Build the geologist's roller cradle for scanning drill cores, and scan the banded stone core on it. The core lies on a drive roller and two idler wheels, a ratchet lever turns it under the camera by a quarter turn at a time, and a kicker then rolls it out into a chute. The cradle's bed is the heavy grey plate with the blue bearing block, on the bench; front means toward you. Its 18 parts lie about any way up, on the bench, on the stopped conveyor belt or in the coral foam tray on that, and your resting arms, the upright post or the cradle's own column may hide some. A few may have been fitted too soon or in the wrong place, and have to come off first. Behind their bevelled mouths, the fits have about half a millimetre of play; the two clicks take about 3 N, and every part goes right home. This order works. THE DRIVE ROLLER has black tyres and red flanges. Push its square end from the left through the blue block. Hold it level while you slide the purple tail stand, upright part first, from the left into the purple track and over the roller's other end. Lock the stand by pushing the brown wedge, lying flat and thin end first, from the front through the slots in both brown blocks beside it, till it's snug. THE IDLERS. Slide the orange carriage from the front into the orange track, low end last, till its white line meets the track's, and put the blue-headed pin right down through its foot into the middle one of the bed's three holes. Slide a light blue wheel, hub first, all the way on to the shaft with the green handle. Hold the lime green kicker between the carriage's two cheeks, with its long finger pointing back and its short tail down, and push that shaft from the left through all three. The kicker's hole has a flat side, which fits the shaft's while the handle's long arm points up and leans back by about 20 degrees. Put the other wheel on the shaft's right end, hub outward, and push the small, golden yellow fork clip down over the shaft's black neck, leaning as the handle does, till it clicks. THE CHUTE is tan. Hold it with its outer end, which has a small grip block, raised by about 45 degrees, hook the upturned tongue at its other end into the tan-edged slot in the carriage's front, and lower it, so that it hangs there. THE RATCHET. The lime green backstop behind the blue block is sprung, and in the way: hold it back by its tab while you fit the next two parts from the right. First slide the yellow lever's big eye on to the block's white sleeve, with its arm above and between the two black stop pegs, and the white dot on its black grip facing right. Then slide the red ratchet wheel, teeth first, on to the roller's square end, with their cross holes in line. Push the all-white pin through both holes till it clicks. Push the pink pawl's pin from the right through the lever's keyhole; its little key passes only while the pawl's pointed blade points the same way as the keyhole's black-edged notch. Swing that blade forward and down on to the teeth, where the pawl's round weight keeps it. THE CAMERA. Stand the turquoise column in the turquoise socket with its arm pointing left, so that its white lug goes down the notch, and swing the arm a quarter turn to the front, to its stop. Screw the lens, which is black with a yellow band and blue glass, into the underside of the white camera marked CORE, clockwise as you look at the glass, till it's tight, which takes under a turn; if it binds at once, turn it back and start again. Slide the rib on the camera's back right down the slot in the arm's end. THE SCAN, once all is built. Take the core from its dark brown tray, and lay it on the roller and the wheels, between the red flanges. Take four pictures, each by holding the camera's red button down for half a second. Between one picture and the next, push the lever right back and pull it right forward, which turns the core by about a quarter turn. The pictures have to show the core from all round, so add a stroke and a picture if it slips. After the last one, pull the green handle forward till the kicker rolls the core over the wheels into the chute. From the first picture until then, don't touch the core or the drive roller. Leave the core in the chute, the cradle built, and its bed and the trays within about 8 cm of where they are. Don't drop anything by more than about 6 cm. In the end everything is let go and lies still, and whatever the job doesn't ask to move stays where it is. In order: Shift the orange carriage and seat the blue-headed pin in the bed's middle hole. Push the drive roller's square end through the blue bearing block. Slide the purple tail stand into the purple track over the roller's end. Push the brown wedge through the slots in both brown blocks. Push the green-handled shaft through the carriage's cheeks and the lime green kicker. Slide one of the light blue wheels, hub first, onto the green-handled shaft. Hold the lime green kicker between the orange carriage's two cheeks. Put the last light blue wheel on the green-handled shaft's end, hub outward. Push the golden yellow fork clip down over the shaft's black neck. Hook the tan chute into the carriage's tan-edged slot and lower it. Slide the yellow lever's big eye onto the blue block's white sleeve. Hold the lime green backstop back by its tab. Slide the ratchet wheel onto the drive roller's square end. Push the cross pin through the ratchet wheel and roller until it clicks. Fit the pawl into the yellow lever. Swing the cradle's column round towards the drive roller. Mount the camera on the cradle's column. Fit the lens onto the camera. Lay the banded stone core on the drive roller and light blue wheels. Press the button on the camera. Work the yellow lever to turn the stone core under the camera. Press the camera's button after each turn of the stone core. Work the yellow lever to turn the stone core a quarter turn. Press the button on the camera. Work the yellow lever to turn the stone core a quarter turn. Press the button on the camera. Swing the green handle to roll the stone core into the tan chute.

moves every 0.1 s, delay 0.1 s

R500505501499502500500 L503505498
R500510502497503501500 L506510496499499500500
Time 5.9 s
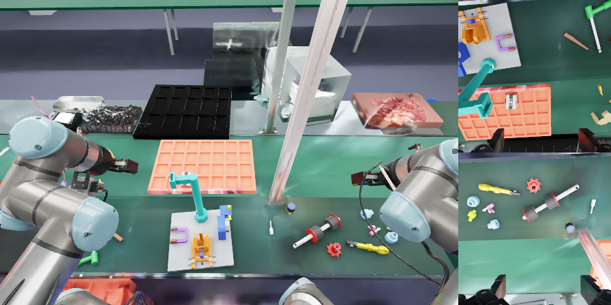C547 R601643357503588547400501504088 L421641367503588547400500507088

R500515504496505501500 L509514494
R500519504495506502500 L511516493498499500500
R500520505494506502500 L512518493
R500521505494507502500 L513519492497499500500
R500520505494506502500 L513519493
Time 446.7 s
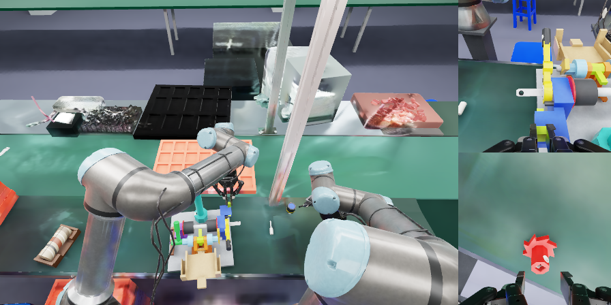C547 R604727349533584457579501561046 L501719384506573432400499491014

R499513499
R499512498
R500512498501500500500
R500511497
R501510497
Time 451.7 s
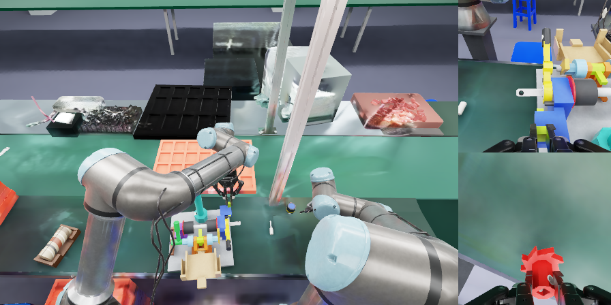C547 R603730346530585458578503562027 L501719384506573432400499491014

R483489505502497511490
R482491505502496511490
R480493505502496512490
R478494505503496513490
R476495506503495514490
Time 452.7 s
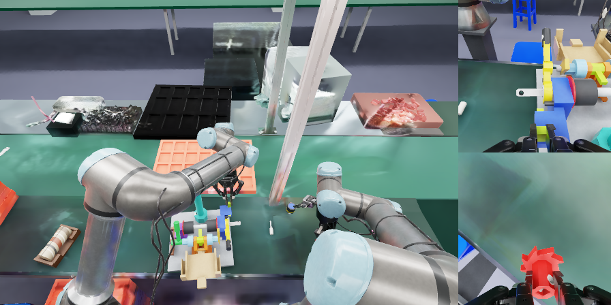C547 R591727348510592462569520569027 L501719384506573432400499491014

R481497505503496512490
R481497505504496512490
R480496505504496512490
R478496506504496513490
R476496506504495514490
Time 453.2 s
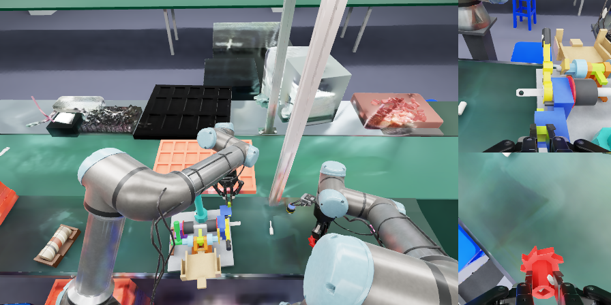C547 R586727350501594465564526572027 L501719384506573432400499491014

R481497504503496511490
R480497505504496511490
R480496505504496512490
R478496506505495513490
R476496506505495514490
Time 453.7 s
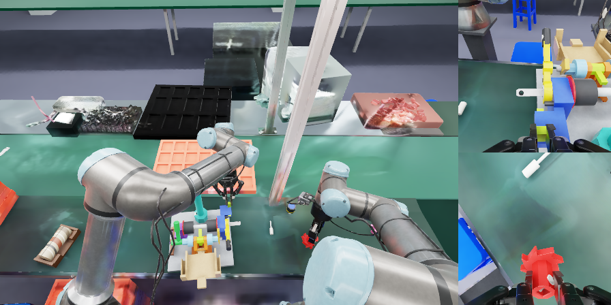C547 R579726351490594468557532576027 L501719384506573432400499491014

R481497504504496511490
R480497504504496511490
R480497505504496511490
R478496505505495513490
R476496506505495514490
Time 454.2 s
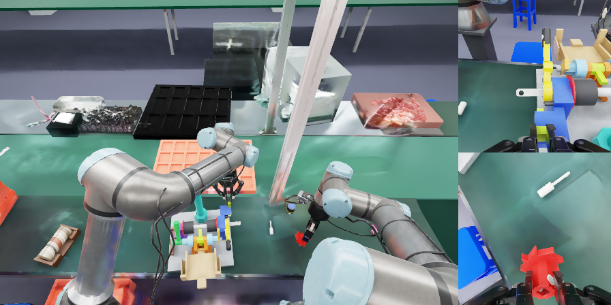C547 R573725352480593471549536580027 L501719384506573432400499491014

R481496505505496511490
R480496505505496511490
R480496505505495511490
R478496506505495512490
R477496506506494513490
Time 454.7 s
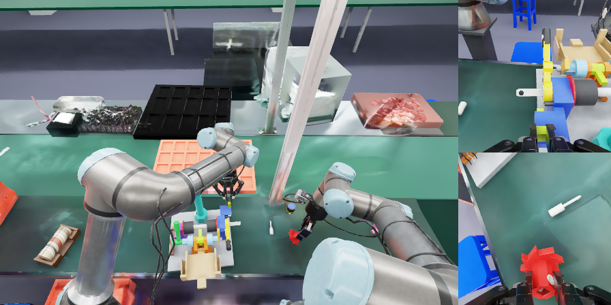C547 R567724353469592474540537584027 L501719384506573432400499491014

R481497505505496511490
R480497506505495511490
R480497506505495511490
R478497507506495512490
R477496507506495513490
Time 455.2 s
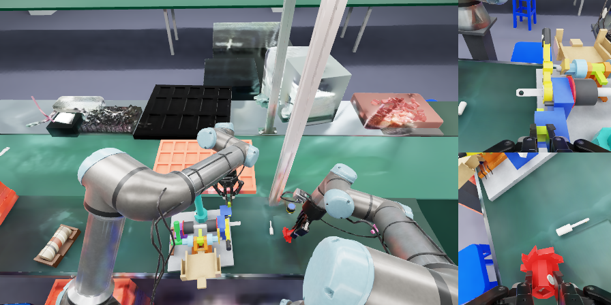C547 R560723355459588477530537588027 L501719384506573432400499491014

R480497506505496511490
R480497506505496511490
R480496507506495511490
R478496507506495511490
R477496508507495512490
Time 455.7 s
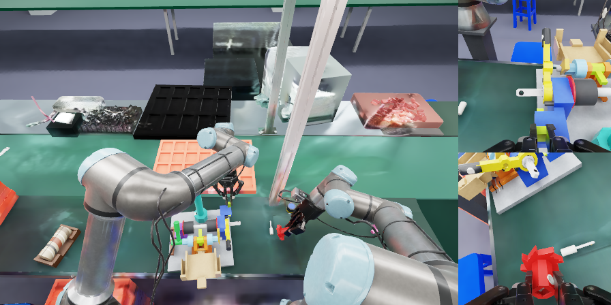C547 R554722357450584479522536591027 L501719384506573432400499491014

R480497507506496510490
R480496507506495511490
R479496507506495511490
R478496508507495511490
R477495509507495512490
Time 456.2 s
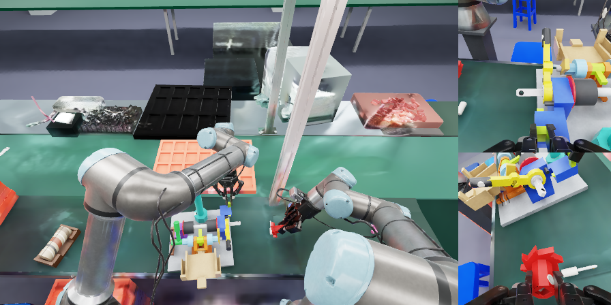C547 R548721359441578482513532594027 L501719384506573432400499491014

R480496508506495510490
R480496508506495510490
R479496508507495510490
R478495509508495511490
R477495510508495512490
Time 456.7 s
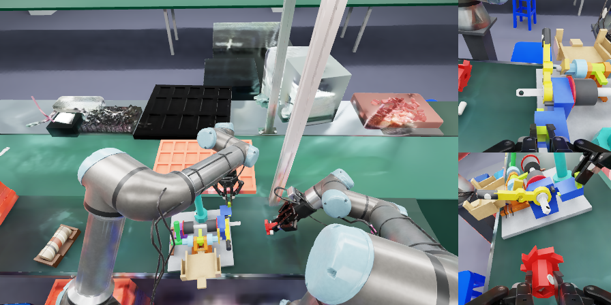C547 R542720361433572483505527596027 L501719384506573432400499491014

R480495508507496510490
R480496508507496510490
R480495509507496510490
R478495509508496511490
R477495510509496512490
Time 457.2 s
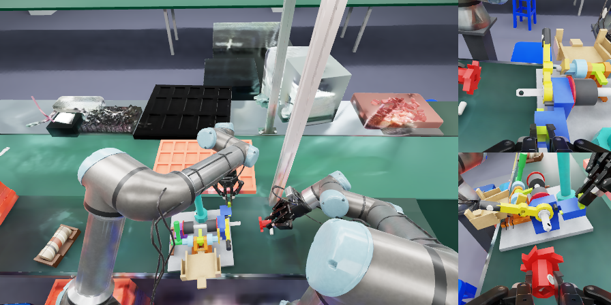C547 R536719363427566485499521598027 L501719384506573432400499491014

R480495509508496510490
R481498508507497509490
R481500506506497508490
R482502506505497507490
R482503505505498507490
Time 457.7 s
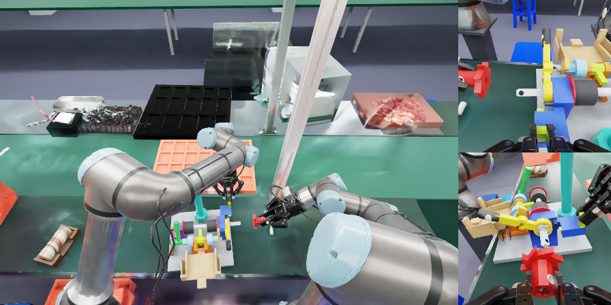C547 R530718366420559487493513599027 L501719384506573432400499491014

R483503504505498506490
R484503504504498505490
R486503503504498505490
R489502503503499504490
R491504502502499503490
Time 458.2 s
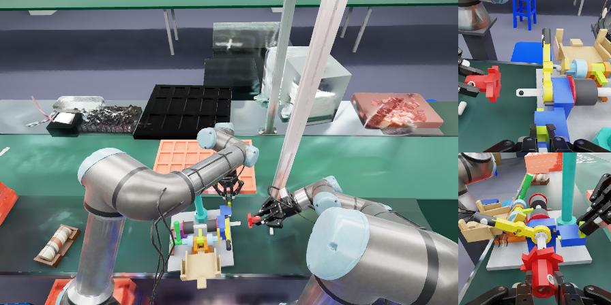C547 R525719367417555488491509599027 L501719384506573432400499491014

R492505501
R493506500
R493506500
R494506499
R494505499
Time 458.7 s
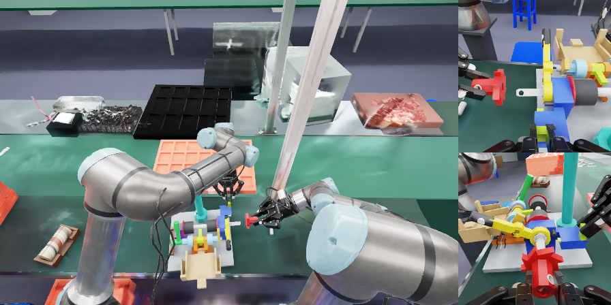C547 R524721367417554488490508599027 L501719384506573432400499491014

R495505499
R495504499
R496504500
R496504500
R496503500
